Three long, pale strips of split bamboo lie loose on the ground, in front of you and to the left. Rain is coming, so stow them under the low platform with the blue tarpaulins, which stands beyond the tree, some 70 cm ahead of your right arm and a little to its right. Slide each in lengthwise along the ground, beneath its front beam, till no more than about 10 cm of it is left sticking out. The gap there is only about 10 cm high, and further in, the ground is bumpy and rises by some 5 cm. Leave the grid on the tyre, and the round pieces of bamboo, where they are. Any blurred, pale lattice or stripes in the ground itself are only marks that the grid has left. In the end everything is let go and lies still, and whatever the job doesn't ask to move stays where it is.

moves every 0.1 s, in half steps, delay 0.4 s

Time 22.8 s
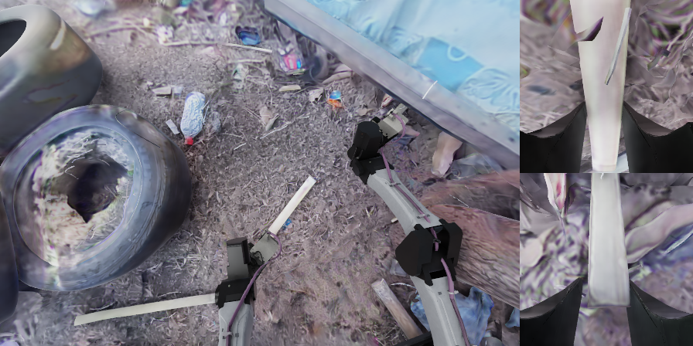C578 R604670327570526566569498427040 L481679206511599512579499438033

R480486486497498501500 L500478500
R455468472497496503500 L500458500
R441456454496492505500 L500442504
R430446447502488507500 L499430519506498500490
R444458451502488507500 L497432531513498501490
R461480440498486506500 L504434546516494502490
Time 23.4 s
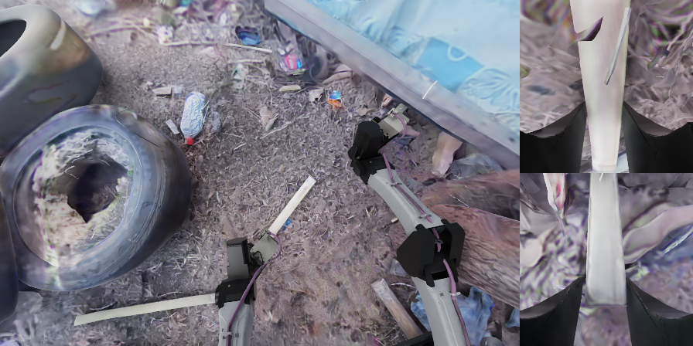C578 R604670326570527566569497428040 L482679205511599510579498438033

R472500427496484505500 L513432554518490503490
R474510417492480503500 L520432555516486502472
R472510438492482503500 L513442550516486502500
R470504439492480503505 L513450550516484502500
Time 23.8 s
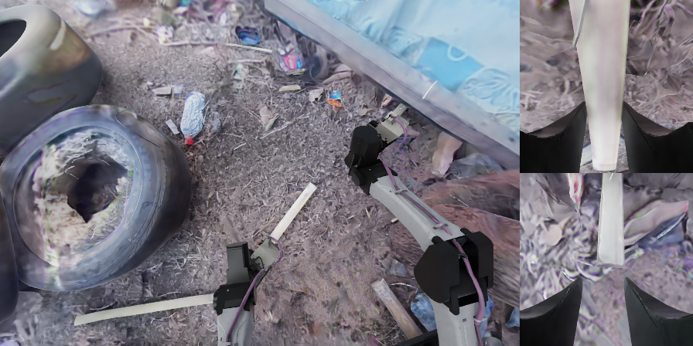C578 R594659318566528570573498432040 L482675200511599504579493439031

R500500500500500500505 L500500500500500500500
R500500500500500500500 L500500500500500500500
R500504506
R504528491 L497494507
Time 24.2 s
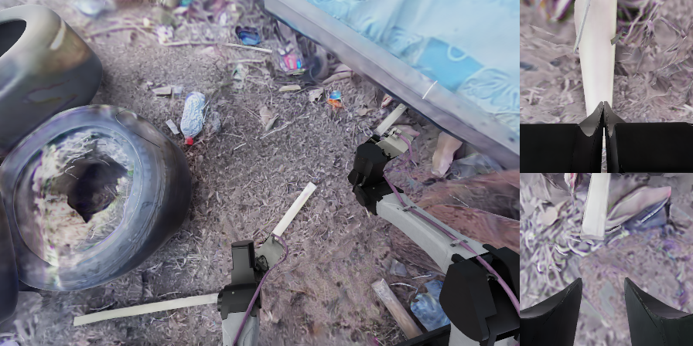C578 R592657307561529574577500436041 L486671202511599505581494441000

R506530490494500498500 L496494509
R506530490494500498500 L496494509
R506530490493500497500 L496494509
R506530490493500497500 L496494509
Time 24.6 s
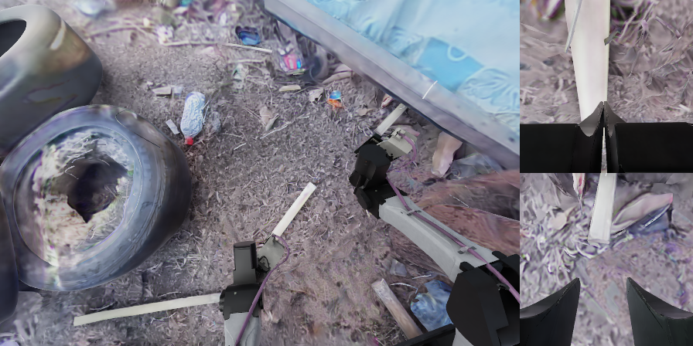C578 R591653307560527575578503437044 L487671201511599504581493442000

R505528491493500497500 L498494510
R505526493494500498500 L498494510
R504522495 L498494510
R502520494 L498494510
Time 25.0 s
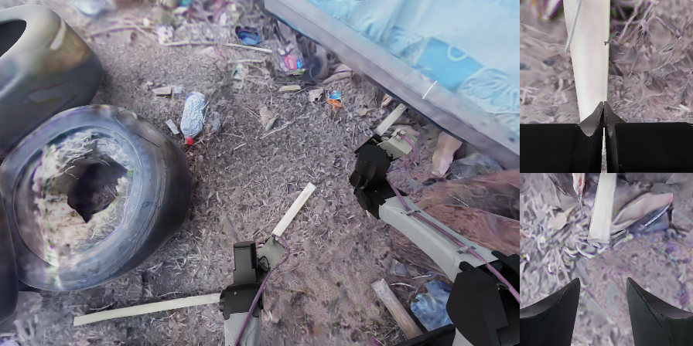C578 R591654307560527575578503437044 L487671201511599504581493442000

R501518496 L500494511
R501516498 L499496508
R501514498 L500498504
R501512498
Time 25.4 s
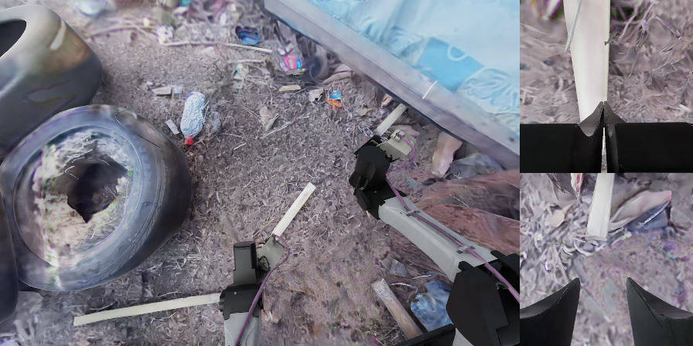C578 R591654306560528575578502437044 L487671201511599504581494442000

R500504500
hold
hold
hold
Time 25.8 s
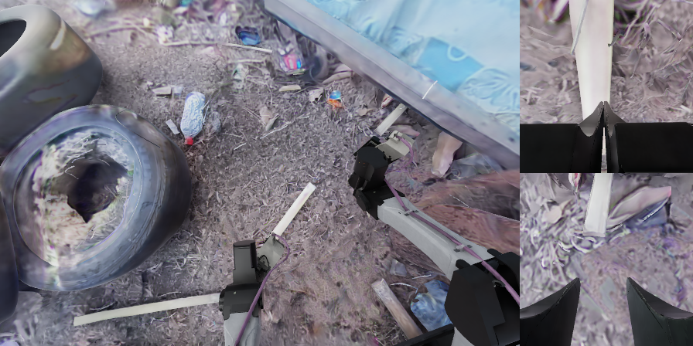C578 R591656306560528575578501437044 L486670202511599505581494442000

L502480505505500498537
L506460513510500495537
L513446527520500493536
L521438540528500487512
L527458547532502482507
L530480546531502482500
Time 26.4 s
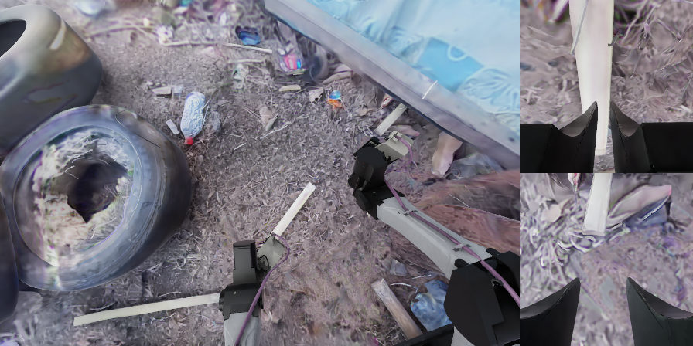C578 R591657306560528575578500437044 L486670202511599505581494442024

L530500529522502481500
L525506501510502485500
L523508496506502485500
L521504502507500488500
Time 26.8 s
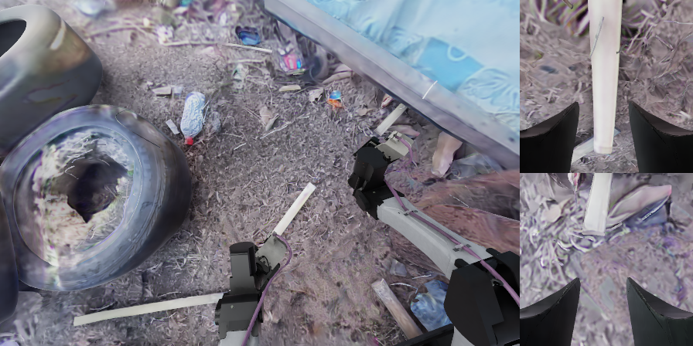C578 R591657306560528575578500437044 L488663210514597520581500441048

L520504503509500486500
L519508501509500488500
L520508497507500488500
L520508499507500488500
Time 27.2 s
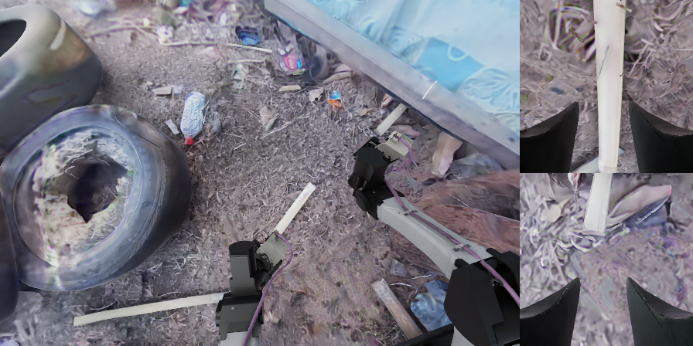C578 R591657306560528575578500437044 L491663214520594527580501440048

L519506496504498489500
L515506489502498490500
L513508483499498491500
L511508483498498493500
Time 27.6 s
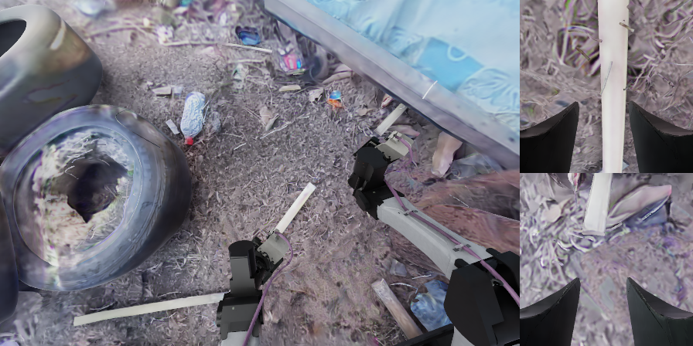C578 R591657306560528575578500437044 L492663217523591533579502439048

L509504486498498493500
L509504486498498493500
L508502490500498496500
L505498493
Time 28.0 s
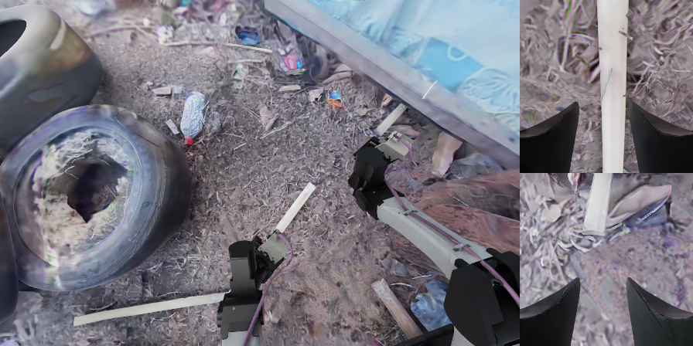C578 R591657306560528575578500437044 L493664218525590535579502439048

L503496499
L499496502
L499498502
L500500500
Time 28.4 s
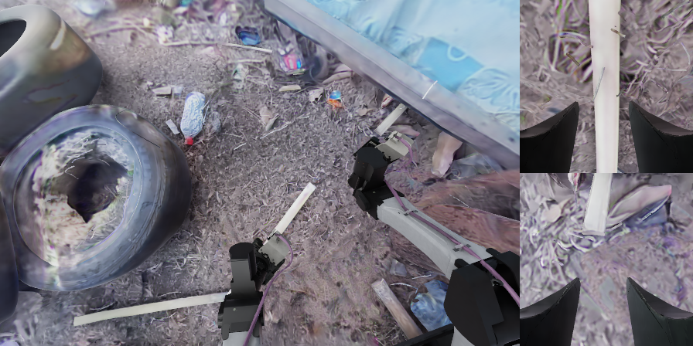C578 R591657306560528575578500437044 L494665216527590534579500439048

hold
L500506500
L500512500
L498518499
L500522496
L500528494
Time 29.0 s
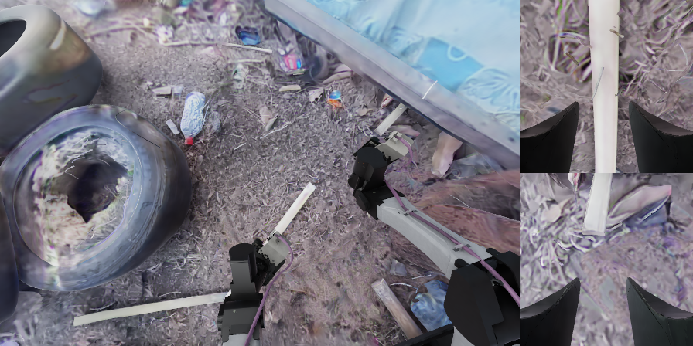C578 R591657306560528575578500437044 L494664216527590535580500440048

L499532491494500500500
L499536491492498499500
L500542489492498499500
L499546487492500499500
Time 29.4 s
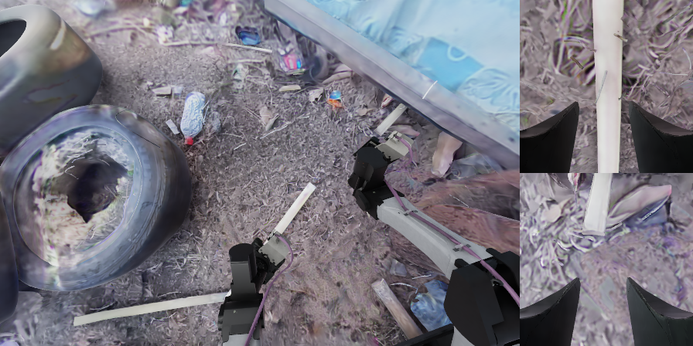C578 R591657306560528575578500437044 L494664217527589538580502440048

L500552483488500498500
L500554483487500499500
L499550485489500500500
L498548484489500500500
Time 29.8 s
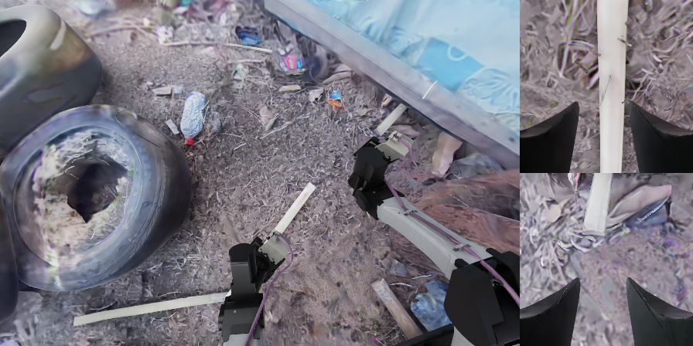C578 R591657306560528575578500437044 L494665219526588540580503440048

L498550482489500500500
L498548482489500500500
L499550480489500500500
L498550482489500500500
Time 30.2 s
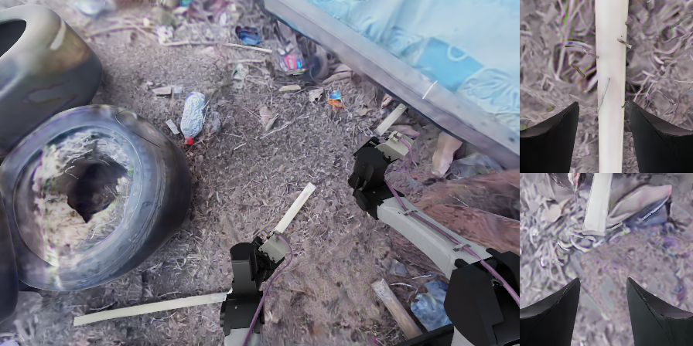C578 R591657306560528575578500437044 L494667219527588539580502440048

L498550482489500500500
L498552482489500500500
L498552482489500500500
L498548482489500500500
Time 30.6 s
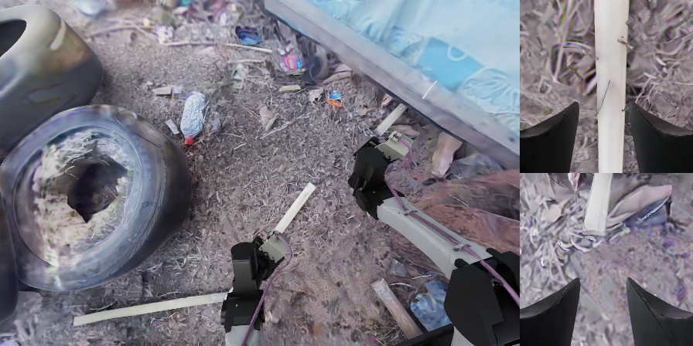C578 R591657306560528575578500437044 L494669219527588540580503440048

L499544480487500499494
L498538482489500500494
L498536482489500500500
L498534482489500500500
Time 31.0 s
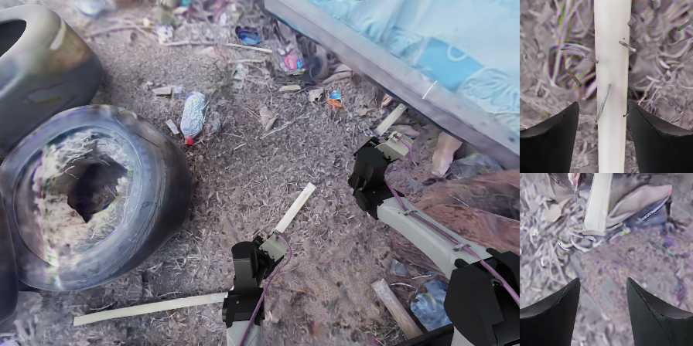C578 R591657306560528575578500437044 L494672219527588540580503440048

L498534482489500500500
L499528487492500499500
L498516493496500500460
L497506497498500499460
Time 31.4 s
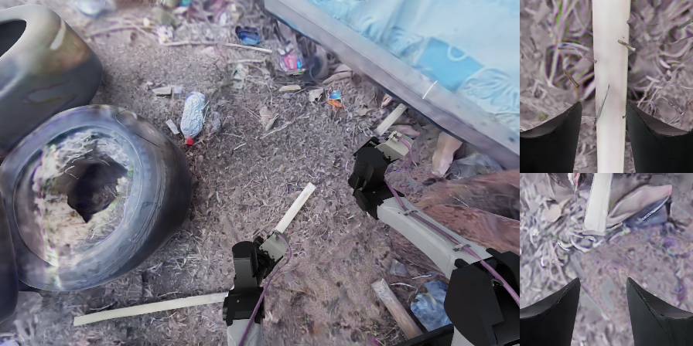C578 R591657306560528575578500437044 L494673218527588539580502440043

L498502499500500500469
L498502499500500500469
L498502499500500500469
hold
